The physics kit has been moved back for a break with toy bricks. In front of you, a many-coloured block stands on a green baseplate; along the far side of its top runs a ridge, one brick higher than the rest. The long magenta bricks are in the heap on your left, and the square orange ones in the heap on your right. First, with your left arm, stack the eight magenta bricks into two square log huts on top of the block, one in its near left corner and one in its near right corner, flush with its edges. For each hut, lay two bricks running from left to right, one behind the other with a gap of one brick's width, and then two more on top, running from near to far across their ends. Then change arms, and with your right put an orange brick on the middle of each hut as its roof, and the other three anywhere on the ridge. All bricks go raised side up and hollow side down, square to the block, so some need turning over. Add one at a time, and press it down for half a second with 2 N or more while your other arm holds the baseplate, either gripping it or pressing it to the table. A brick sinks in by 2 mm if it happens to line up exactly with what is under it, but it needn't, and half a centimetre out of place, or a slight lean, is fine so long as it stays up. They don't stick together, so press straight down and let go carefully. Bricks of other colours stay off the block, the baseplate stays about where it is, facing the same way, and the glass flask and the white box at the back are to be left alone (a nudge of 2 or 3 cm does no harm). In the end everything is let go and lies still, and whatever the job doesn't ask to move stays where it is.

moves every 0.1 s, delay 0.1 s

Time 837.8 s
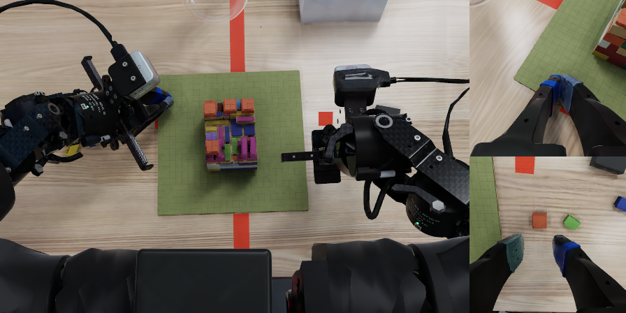C572 R528702314499597523600500505025e566638264 L473707335568561540550500414000e430637277

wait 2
R500506505504500500500
R499512509507499500500
R500515503503500500500
R501514497e488508489
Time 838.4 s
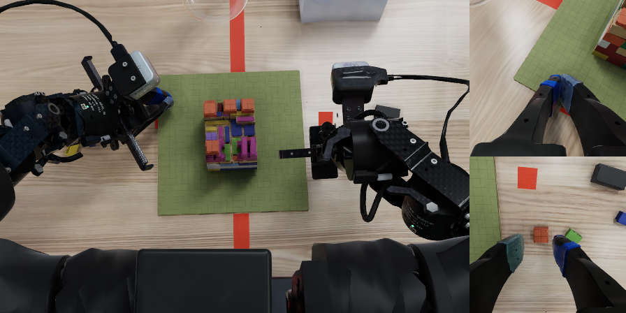C572 R528704317498595530600500505025e564640263 L473707335568561540550500414000e430637277

R501510498e488508489
R500510495
R501507496
R501505497
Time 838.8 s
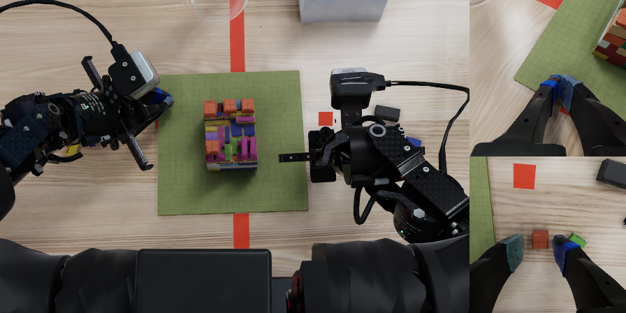C572 R528708317498595530600500505025e561642261 L473707335568561540550500414000e430637277

R500502498500499500482
R500501498500499500482e495503495
R500501498499500500490e495503495
R498502497498501501494
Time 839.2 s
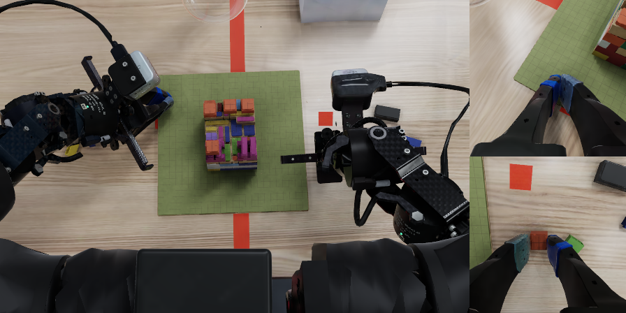C572 R528708318499595531600500505014e560642260 L473707335568561540550500414000e430637277

R500501499500500500494
R500500499500500500493
R500500499
hold
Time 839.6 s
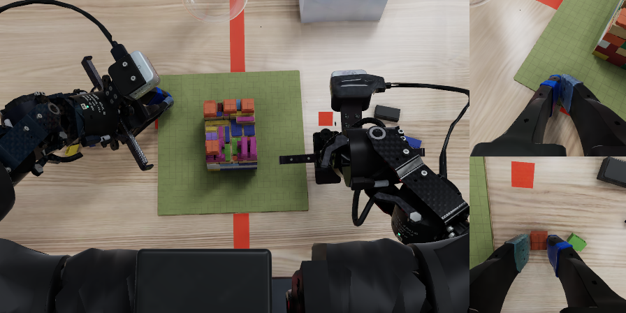C572 R528709317498595530600500505014e560643260 L473707335568561540550500414000e430637277

hold
hold
R500496499
R500491499
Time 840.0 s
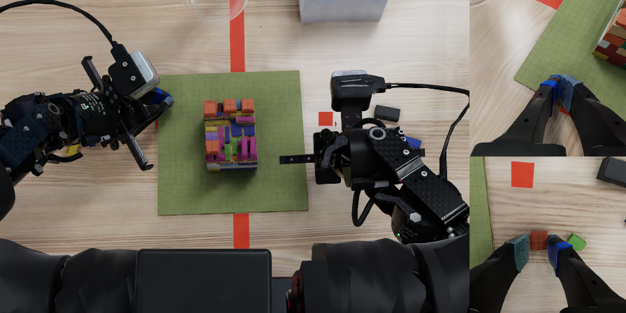C572 R528709317498595530600500505014e560643259 L473707335568561540550500414000e430637277

R499483500
R500475503
R490465505e495503497
R481457505e487506501
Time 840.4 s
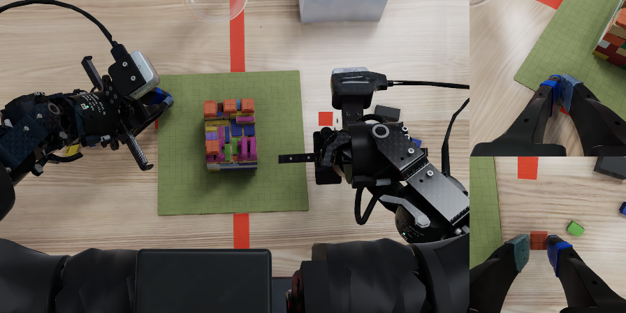C572 R528702315499596528600499505014e560642260 L473707335568561540550500414000e430637277

R458457505502501502490
R446462505
R440474508503499502490
R446486507503499502490e449511504
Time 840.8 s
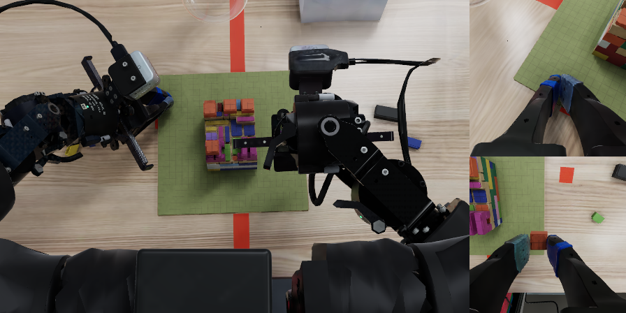C572 R512688316500596528600499504014e552645263 L473707335568561540550500414000e430637277

R460502502
R473511499e471503496
R491513501
R496510501
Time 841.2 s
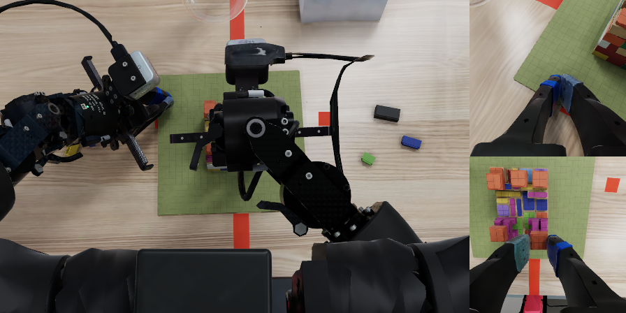C572 R498688316498595530600501505014e536648262 L473707335568561540550500414000e430637277

R501508501e489501490
R501507501e487501488
R499504500
R501501502
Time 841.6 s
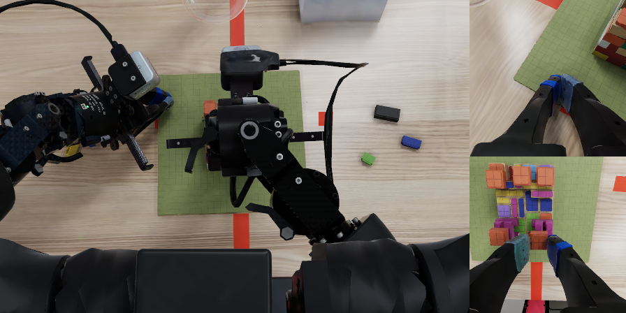C572 R497691316498596529600501505014e533649259 L473707335568561540550500414000e430637277

R501499503
R501499503
R501499503
R501499503
R501499502
R500499502
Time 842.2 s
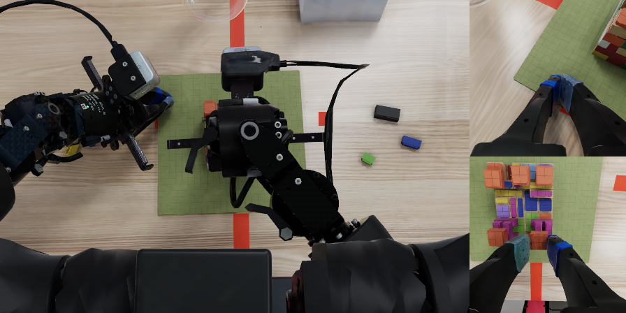C572 R497691316498596529600501504014e532649259 L473707335568561540550500414000e430637277

hold
R500502502501501499490
R500504502
R499503501
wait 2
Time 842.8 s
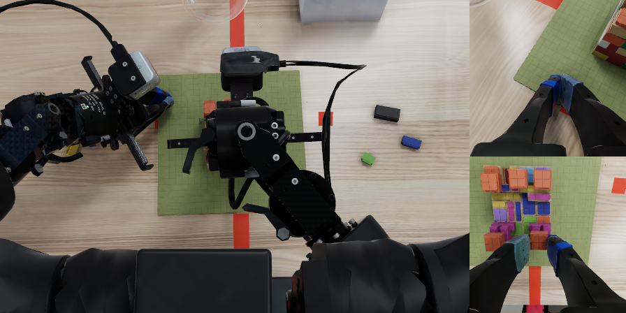C572 R498692317499595530600499504014e532649259 L473707335568561540550500414000e430637277

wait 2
L500503499
R500501500 L499506499
R501502498 L498508497
R501504495498500500490 L498508496
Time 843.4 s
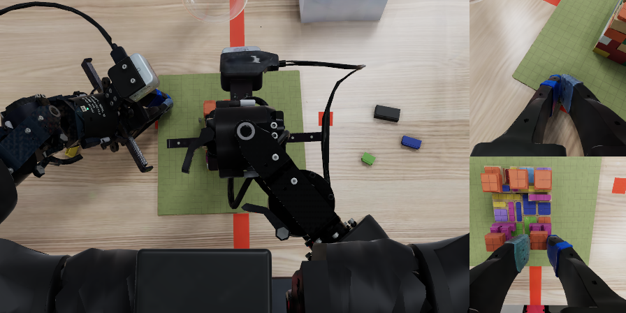C572 R498692317499595531600499504014e532648259 L473708335569561540550500414000e431637278

R501505493497500499490e495500493 L499506497
R502507492496500499490e494500493 L499505498
R502507492496500500490 L499504497
R502506492497499500490 L499504497
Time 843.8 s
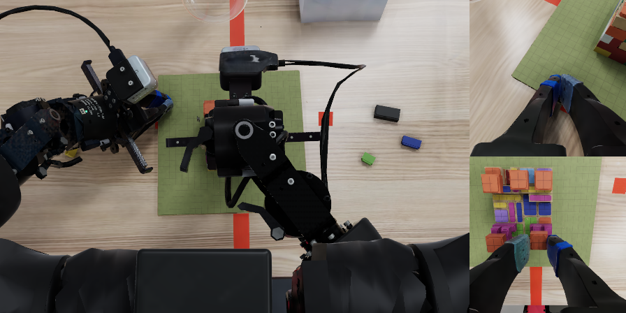C572 R497692317500595530600499503014e530648258 L473709335570559541551500414000e432638278

R501506492 L498505497
R501506492 L498505496
R502506492497500499490 L499504496
R502506492497500499490 L498504497
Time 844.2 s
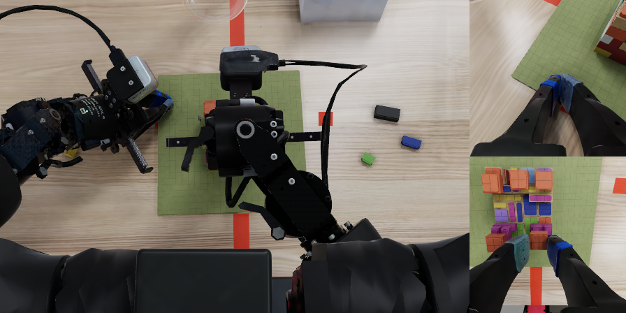C572 R497692317499595530600500503014e530648258 L473709335570559541551500414000e433638278

R502506492497500499490 L498504497
R502505493497500499490 L498504497
R502505493497500499490 L498504497
R501505492497500500490 L498504497
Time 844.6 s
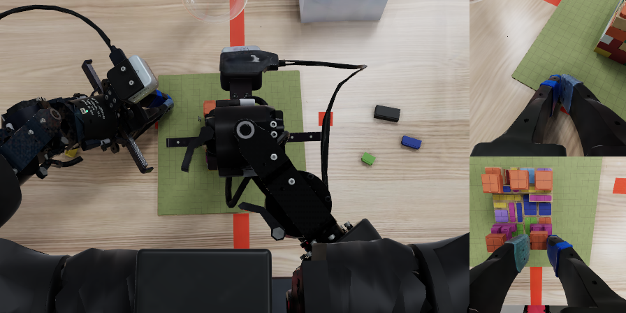C572 R497692317499595530600500503014e530648258 L473709335570559541551500414000e433638278

R502505492497499499490 L498504497
R502505492497499499490 L498504497
R502505493497500499490 L498504497
R502505493497500499490 L499504497
R502505493497500499490 L499504497
R502505493497500499490 L498505496
R502506493497500499490 L497507495
R502505493497500499490 L497507495
R502505493497499499490 L497507495
R502505493497499499490 L497507495499500503500
R502505493497500499490 L497507495499500503500
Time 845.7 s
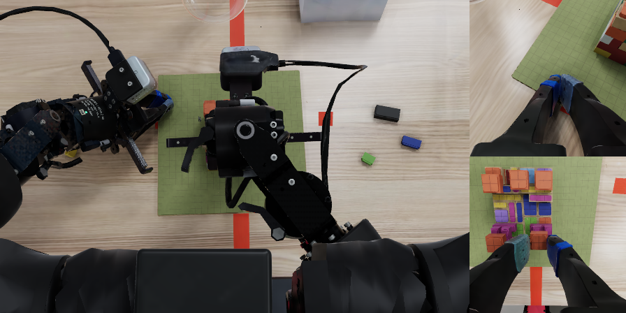C572 R497692317499595531600500504014e530648258 L473709335570558541551500414000e433638278

R502505493497500500490 L497507495499500503500
R502505493497500499490 L497507495498500503500
R501505492497500499490 L497507495498501503500
R502505492497500500490 L497507495498501503500
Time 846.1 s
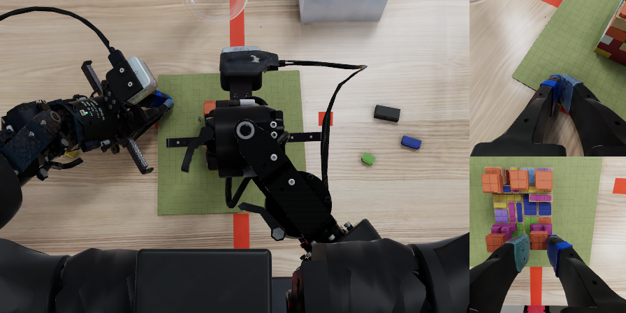C572 R497692317499595531600500504014e530648258 L473709335570558542551500414000e433638278

R502505493497499499490 L497507495498501503500
R501505493497500500490 L497507495499501503500
R501505493497500500490 L497507495499501503500
R502505493497500500490 L497507495498500503500
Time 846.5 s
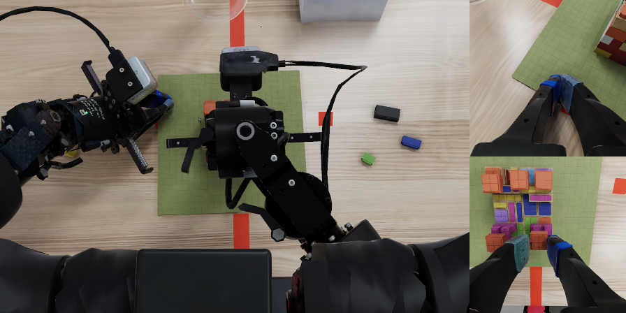C572 R497692317499595531600500504014e530648258 L473709335570558542551500414000e433638278

R501505493497500500490 L497507495498500503500
R501505493497500500490 L497507495498500503500
R501505493497500499490 L497507495499501503500
R501505493497500499490 L497507495499501503500
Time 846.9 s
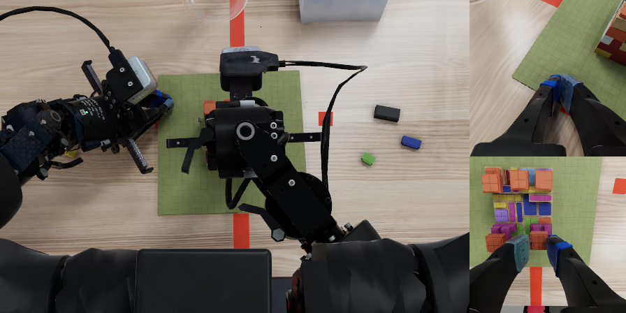C572 R497692317499595531600500504014e530648258 L473709335570558542551500414000e433638278

R502505493497500500490 L497507495498500503500
R500502497499500500490 L497507495498500503500
R499498501501500500490 L497507495498500503500
R499498501 L497507495499501503500
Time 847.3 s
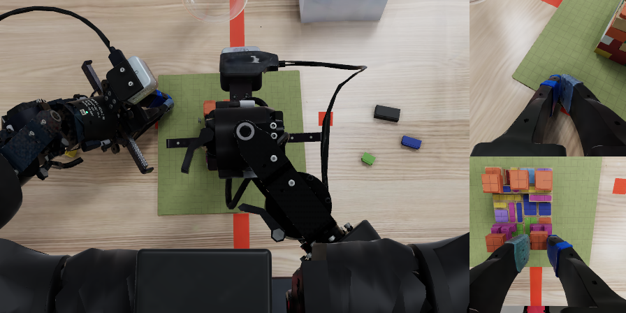C572 R497692317499595531600499504014e530648258 L473709335570558542551500414000e433638278

L497507495499501503500
L497507495499500503500
L497507495498500503500
L497507495498500503500
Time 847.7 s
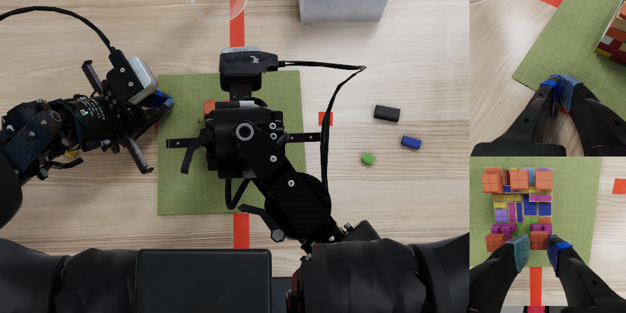C572 R497692317500595531600499504014e530648258 L473709335570558542551501414000e433638278

L497507495498501503500
L497507495498501503500
L497507495498501503500
L497507495498501503500
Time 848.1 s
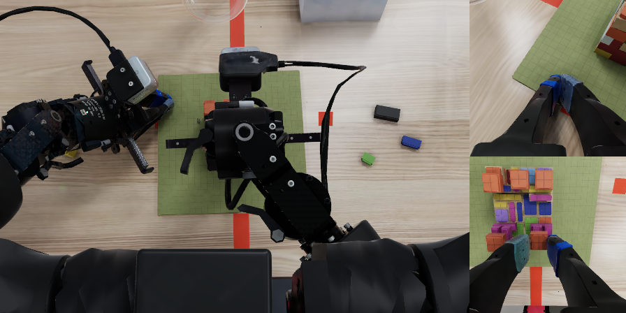C572 R497692317500595531600499504014e530648258 L473709335570558542551501414000e433638278

L497507495498500503500
L497507495499500503500
L497507495499501503500
L497507495
L497507495498500502500
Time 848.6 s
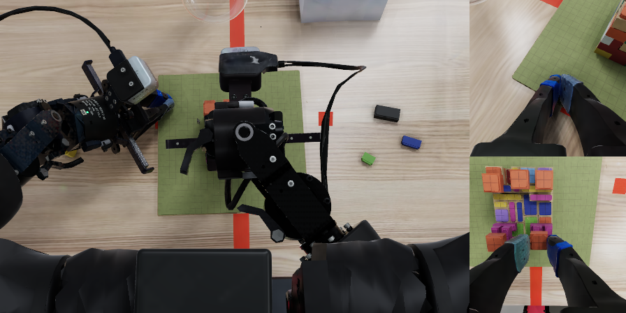C572 R497692317500595531600499504014e530648258 L473709335570558542551501414000e433638278

L497507495498500503500
L497507495498501503500
R500500501500500500514 L496507495498501503500
R500500501500500500509 L497507495498501503500
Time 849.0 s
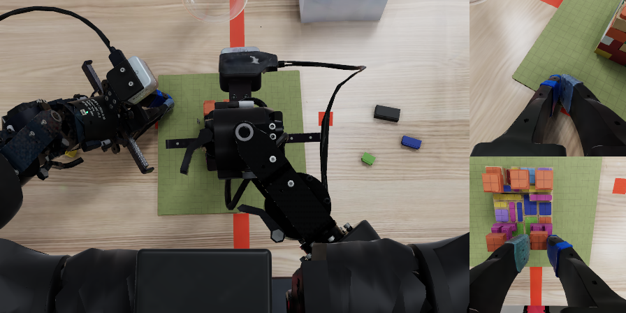C572 R497692317500595531600499504015e530648258 L473709335570558542551500414000e433638278

R500500501500500500506 L497507494498501503500
L497507495499501503500
L497507495499501503500
L497507495498500503500
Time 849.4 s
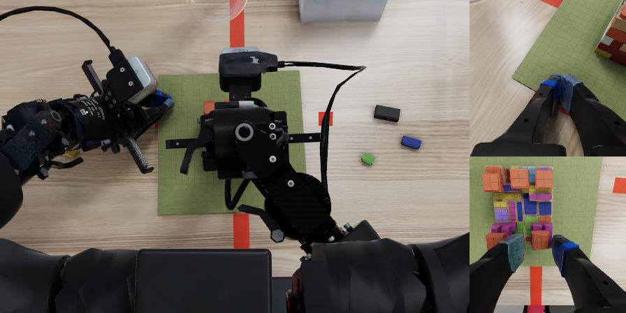C572 R497692317500595531600499504023e530648258 L473709335570558542551500414000e433638278

R500498500 L499502498498500503500
R500495500 L501498501498501503500
R500490501 L501498500
R500486502
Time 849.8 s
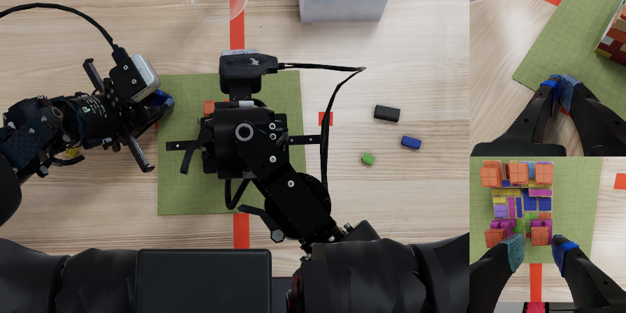C572 R497692316500596529600499504023e530648258 L474709335568561540550501414000e432637278

R500489503
R500494503 L501498500
R500498502 L501498500
R500498502 L501499500
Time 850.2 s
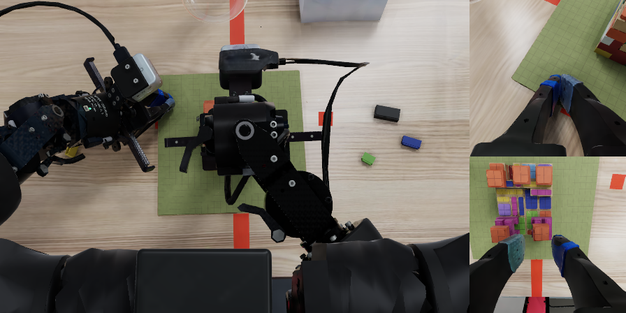C572 R497689316500596529600499504023e530648258 L474709335568561540550501413000e432637278

R500498502
R500498502 L501499501
R500498502
R500499502
L500499502
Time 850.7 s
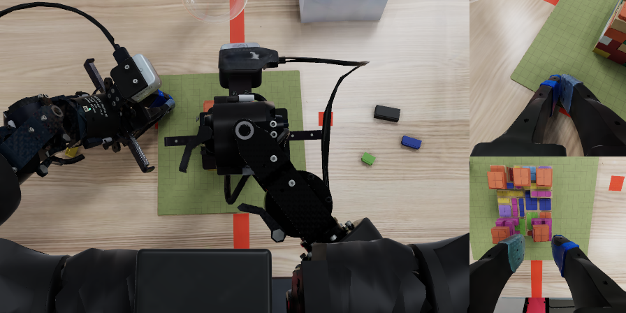C572 R497689316500595530600499504023e530648258 L474709335569561539550500413000e432637278

L500499502
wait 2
R501493500 L500498501
R501486500 L500497500
R502481501504489501500 L501492499
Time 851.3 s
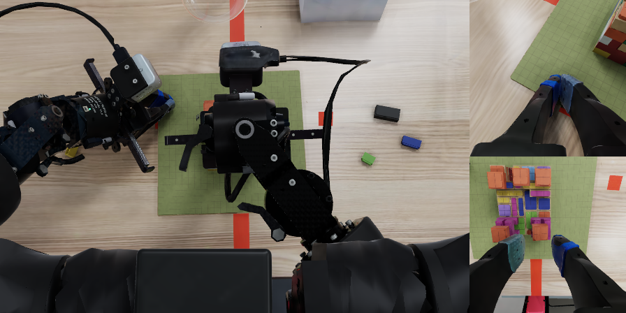C572 R498687316500595530600498504023e531648258 L474709335568561539550500413000e431637278

R502482499505479502500 L500486500
R509486496505476501500 L497478501
R510486497506477502500 L495474500
R513488498505481502500e537497501 L490474497
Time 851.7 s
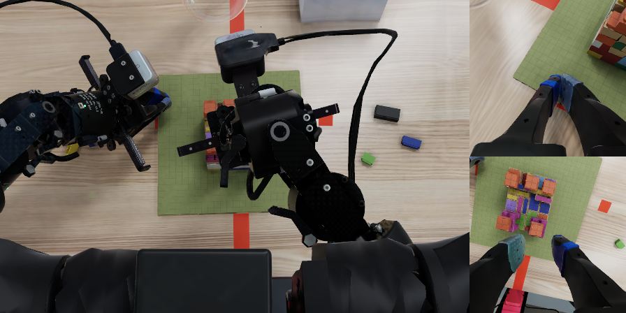C572 R499680317489593535595500531023e537648258 L472704334568563539550500413000e427635275

R516490498504484501500e537495502 L487474496
R518492499504486500500 L483476495
R517492500504488501500 L481478494
R519496499502492501500 L483484493
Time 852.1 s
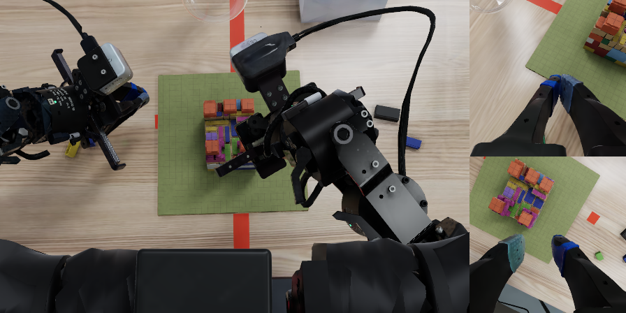C572 R505676316479591536585500552023e549647258 L466695332568562539550500413000e419630271

R519499496501494501500 L485488494
R519501496500497500500e525489496 L493492497e492490500
R519502496e524489498 L499495500e496493503
R519503498499502499500 L502496501
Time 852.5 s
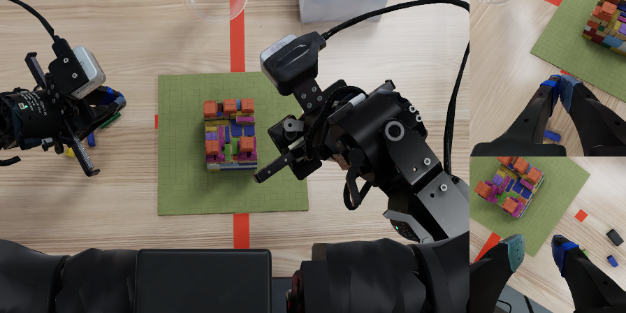C572 R512676316475590535581500558023e558643256 L461693329568562539550500413000e415626269

R518502498499504499500 L502496501
R519504496497507499500 L502496502
R518505496497509499500 L502496502
R518506496496512499500e510494499 L501497501
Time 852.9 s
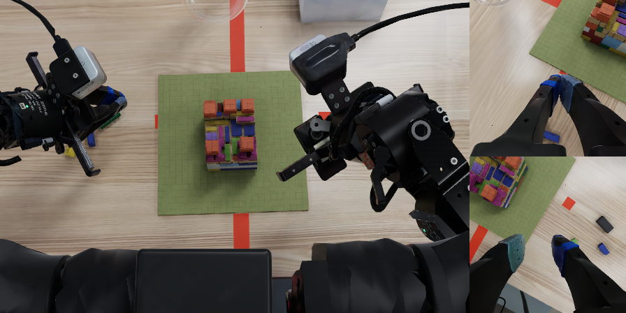C572 R519677315479591535585499553023e563641255 L461692329568562539550500413000e415625269

R519506495495515498500e510494501
R512504497497509498500
R503502498
hold
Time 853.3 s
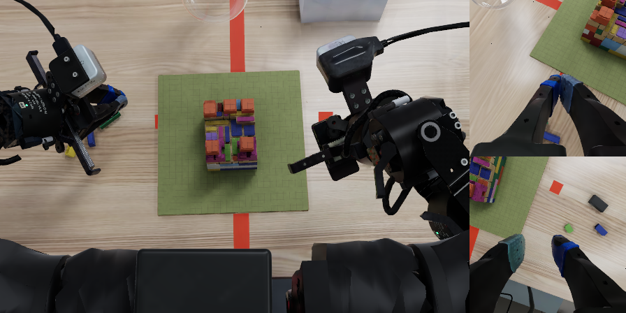C572 R524678314485593534592500540023e565639255 L461692330568562539550500413000e414625269

hold
L500500500500500500530
L500500500500499500530
L500500501500499500522
hold
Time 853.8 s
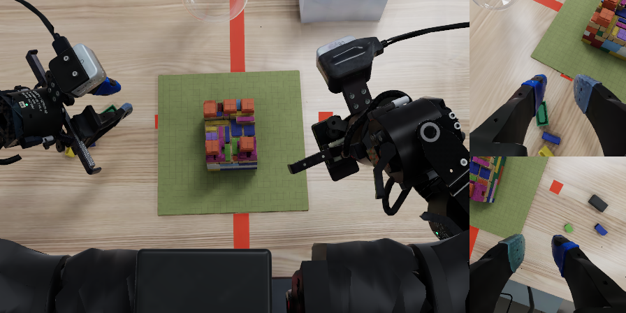C572 R524678314485593534592500540023e565639255 L461691330568561540550500414027e414625269

hold
hold
hold
hold
